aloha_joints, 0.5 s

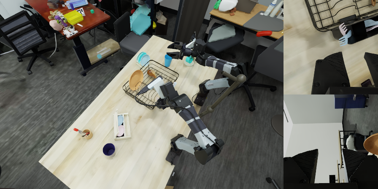R joints -21 54 36 18 -40 89, 355 -259 314, 95 33 -1, 0 -1 -100, 42. L joints -28 59 70 -67 11 -11, 213 91 242, 40 -43 -81, -41 -87 26, 39. Camera 63 583 1060, 29 -46 -84, -85 -53 0
[-0.492, 1.023, 1.229, -1.161, 0.190, -0.192, 0.42, -0.368, 0.944, 0.623, 0.307, -0.705, 1.548, 0.45]

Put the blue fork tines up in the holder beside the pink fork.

done
